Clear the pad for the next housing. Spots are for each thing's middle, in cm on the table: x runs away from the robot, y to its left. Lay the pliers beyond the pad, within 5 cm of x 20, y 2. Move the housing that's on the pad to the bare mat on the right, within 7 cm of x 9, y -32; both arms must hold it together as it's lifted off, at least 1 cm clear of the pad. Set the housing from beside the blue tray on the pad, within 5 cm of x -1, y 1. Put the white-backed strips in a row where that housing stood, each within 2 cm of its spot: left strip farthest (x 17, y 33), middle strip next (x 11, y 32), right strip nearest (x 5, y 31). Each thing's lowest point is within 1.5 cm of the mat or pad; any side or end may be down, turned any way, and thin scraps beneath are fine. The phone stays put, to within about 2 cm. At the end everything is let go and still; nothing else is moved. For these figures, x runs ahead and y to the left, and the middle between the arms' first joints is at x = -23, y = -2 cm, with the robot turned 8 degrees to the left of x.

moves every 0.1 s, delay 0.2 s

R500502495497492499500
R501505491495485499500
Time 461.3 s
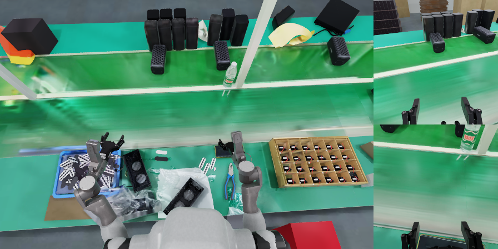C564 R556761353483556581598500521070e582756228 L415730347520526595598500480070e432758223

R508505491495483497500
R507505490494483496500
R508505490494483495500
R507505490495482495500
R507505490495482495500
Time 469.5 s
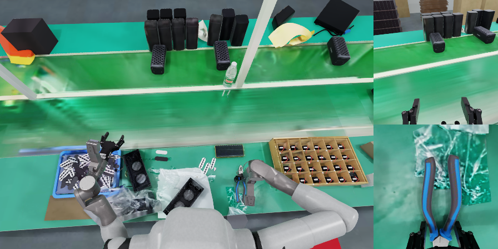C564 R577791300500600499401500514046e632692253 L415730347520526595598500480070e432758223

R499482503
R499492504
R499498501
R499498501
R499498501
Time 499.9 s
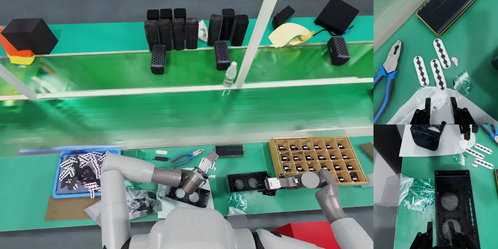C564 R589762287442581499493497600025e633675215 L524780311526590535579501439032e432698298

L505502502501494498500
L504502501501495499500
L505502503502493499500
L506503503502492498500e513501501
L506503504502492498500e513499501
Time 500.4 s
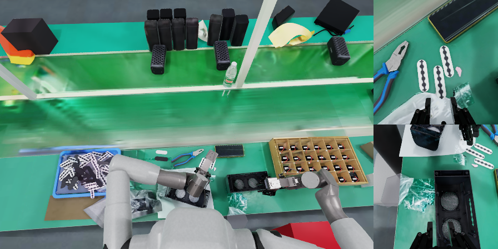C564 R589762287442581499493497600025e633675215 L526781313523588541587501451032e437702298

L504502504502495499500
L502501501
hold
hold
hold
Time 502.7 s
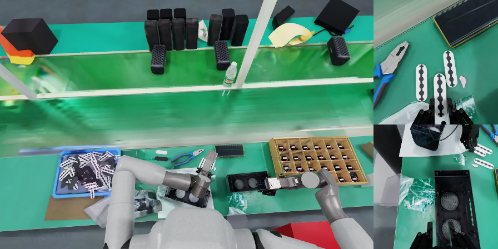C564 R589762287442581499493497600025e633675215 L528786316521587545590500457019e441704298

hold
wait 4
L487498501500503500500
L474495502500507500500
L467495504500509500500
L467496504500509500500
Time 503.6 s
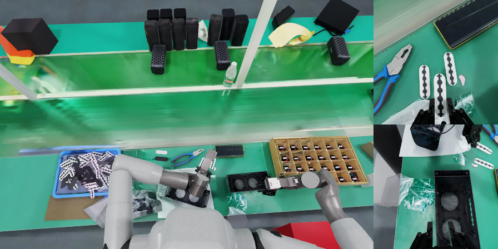C564 R589762287442581499493497600025e633675215 L524783316524587544588500452019e435701297

L466497504500508501500
L466498503500509501500
L466498503500509500500
L465499503500508500500
L465499504500508500500
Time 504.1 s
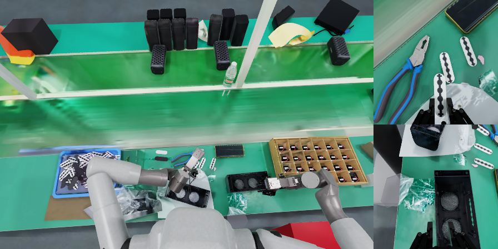C564 R589762287442581499493497600025e633675215 L508781317532587538578500437019e415693292

L465500503500509501500
L465500504500508501500e465495474
L466500503500508500500e466498471
L466501503500508500500
L465501503500508500500
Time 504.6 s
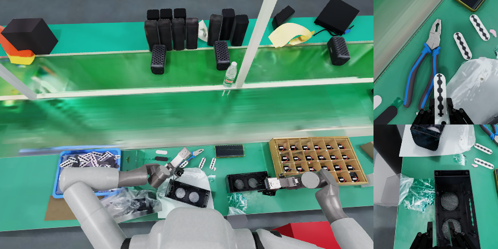C564 R589762287442581499493497600025e633675215 L491781319538586533565500424019e397687280

L465500503500508500500
L464501504500507501500
L465502505500507501500
L465502505500508501500
L465501506500508500500e485502474
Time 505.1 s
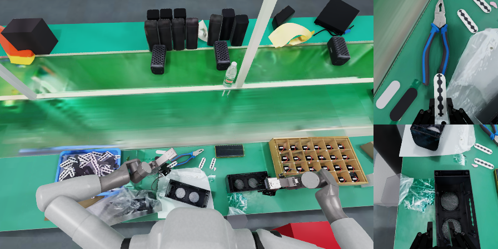C564 R589762287442581499493497600025e633675215 L474781319543587526551500414019e386684266

L465501506500508500500e486505474
L465502505499507500500
L466502504500507500500
L465502505501508500500
L465503504500508500500
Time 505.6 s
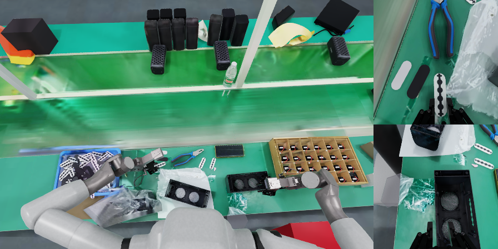C564 R589762287442581499493497600025e633675215 L458781320547587518536500407019e380684255

L464504505500508501500e495507489
L465504505500508501500e496508491
L466505505499507500500
L466506504500508500500
L478505503500504500500
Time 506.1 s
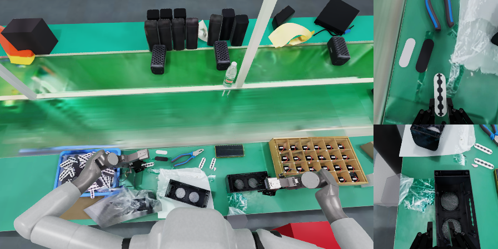C564 R589762287442581499493497600025e633675215 L441783321549587510519500402019e378685250

L482506501499503501500
L482507500499506500500
L480507501500505500500
L486506500
L492508500499502501500
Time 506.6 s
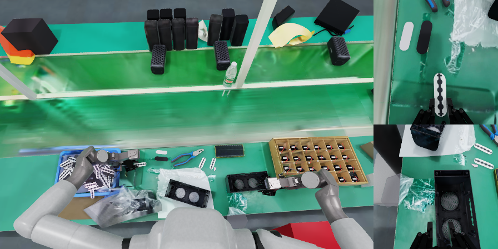C564 R589762287442581499493497600025e633675215 L430785323550586505510501400019e378685251

L494510499
L494510499e501506502
L495509499500502500500e500506501
L496508499
L496508499
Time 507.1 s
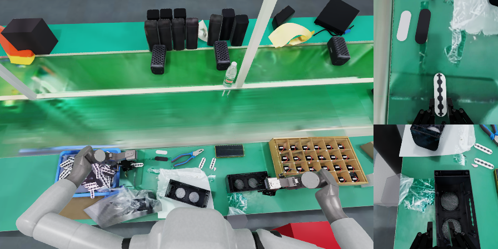C564 R589762287442581499493497600025e633675215 L427788323550586504507500400019e379687252

L496507499
L497506499500501501500
L498504499499501501514
L500502499499501500513
L500502499500501500508
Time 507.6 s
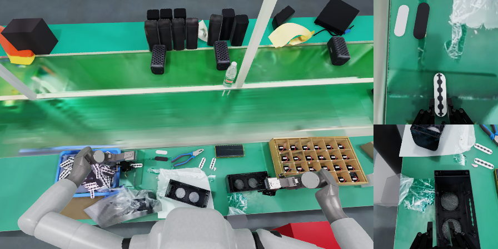C564 R589762287442581499493497600025e633675215 L426790323550587503506500400023e379688253

L500502499
hold
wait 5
L505490500500498500500
L510480500500497500500
L522481501501494499500
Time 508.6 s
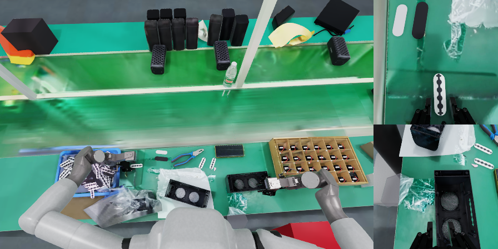C564 R589762287442581499493497600025e633675215 L426790322549587503507500400031e379688253

L530488502501491499500
L535492499500491499500
L535493499500491499500
L535494499500491500500
L535496498500491500500
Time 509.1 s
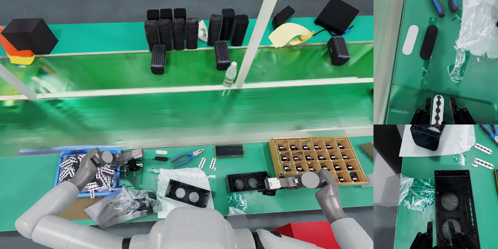C564 R589762287442581499493497600025e633675215 L440785323548587511523500403031e378687251

L536496497500492499500e502508505
L535497497500492499500e503510507
L536498497500491499500
L536498497500491500500
L536498497500492500500
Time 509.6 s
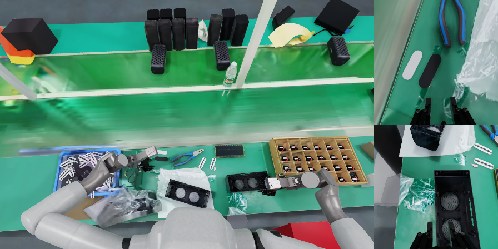C564 R589762287442581499493497600025e633675215 L457783324545587521541500409031e380689254

L536498497500492499500
L535499497499492499500
L535499496499492500500
L535499497500492500500e514522519
L536499497500492500500e516525518
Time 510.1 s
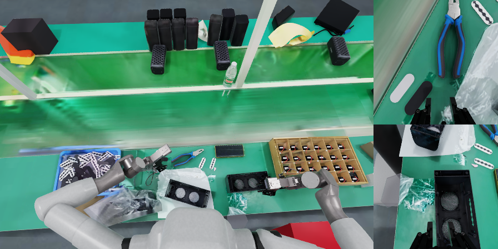C564 R589762287442581499493497600025e633675215 L473783324541587528557500418031e385695264

L537499496499491499500
L537499496500492499500
L536499497500492499500
L536499497500491499500
L535499499500491499500
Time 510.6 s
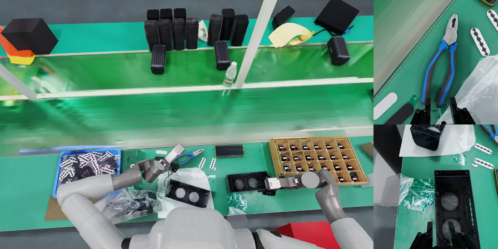C564 R589762287442581499493497600025e633675215 L490783324535587535570500429031e396705275

L536499498500491499500
L535499499500491500500e535524516
L536500498500491500500e537523514
L533500498499491499500
L528499498499494499500
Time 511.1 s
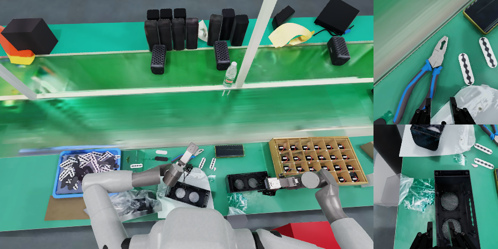C564 R589762287442581499493497600025e633675215 L507783324527587541582501443031e411714284

L521499500500495499500
L512500500500497500500
L510500500500497500500e513493508
L510499501500496500500e514490510
L509498502
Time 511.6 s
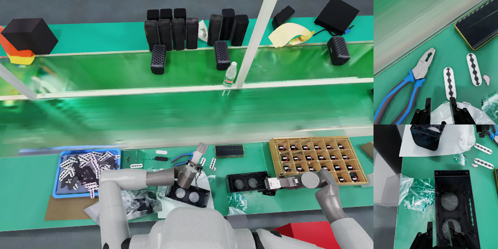C564 R589762287442581499493497600025e633675215 L517783324525587543587499451031e423719288

L508499501501498500500
L507500500
L507501499500498500500e511487509
L506500500e512482511
L506497503501499501500
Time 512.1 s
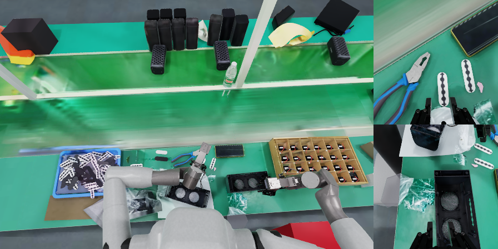C564 R589762287442581499493497600025e633675215 L521783323523587544589499455031e428716291

L504499502
hold
hold
hold
hold
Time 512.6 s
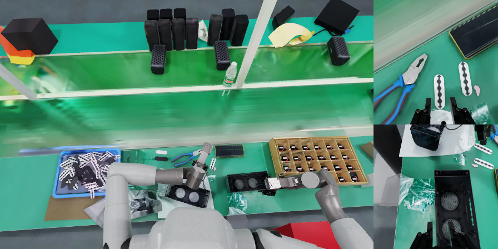C564 R589762287442581499493497600025e633675215 L523783324522587545590500456031e432713294

L500510500
L500521500
L499523498
L499518498e503499501
L499512499e503494503
L499507501
L499503501500500500481
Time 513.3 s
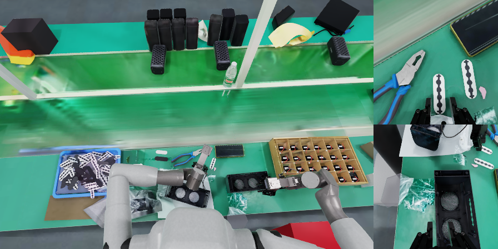C564 R589762287442581499493497600025e633675215 L523791324522587545590500456031e433715293

L500501500500500500481
L499501500500500500489
L499501500500500500494
L499501500500500500494
L499501500500500500494
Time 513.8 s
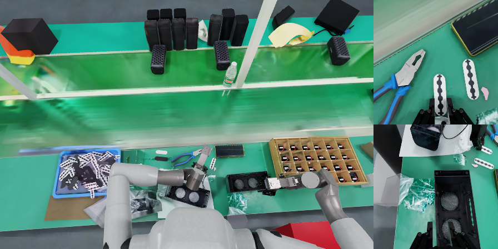C564 R589762287442581499493497600025e633675215 L523792324522587545590500456019e433713294

L499495500500500500504
L499490500
L501480501
L501474501e500478508
L502482501e501482506
L501492503
hold
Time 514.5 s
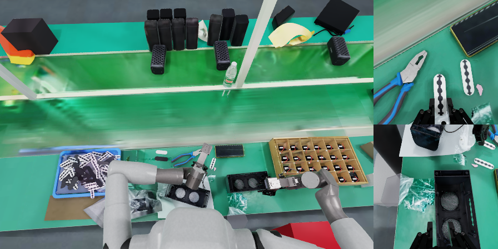C564 R589762287442581499493497600025e633675215 L523784325522587545590500457019e431709295

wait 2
L488497501500504500500
L475495504500508500500
L465494508501509500500
L465495507500509500500
L465497506500509501500
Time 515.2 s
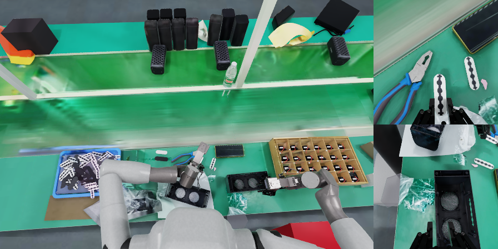C564 R589762287442581499493497600025e633675215 L515783325527586542585499447019e422704293

L465497507501509501500
L464497506500509501500
L464498507500509500500
L465498508500509500490
L463499506500508501504
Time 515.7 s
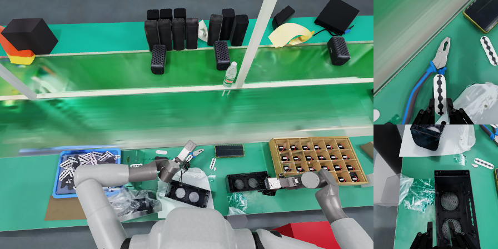C564 R589762287442581499493497600025e633675215 L498781328534586537573500432019e404697285

L464499507500508501500e472496475
L464500506500509500500e475497474
L465500507500508500500
L463501508500508501500
L464500508500508500500
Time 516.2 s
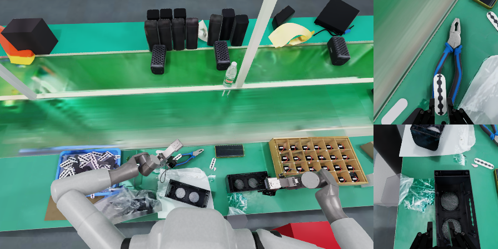C564 R589762287442581499493497600025e633675215 L481781329540587530560500420019e391692273

L463500509500508500500
L463500509500508501500
L463500509501508501500e489499483
L464501508501508500500e491501484
L465502507500507500500
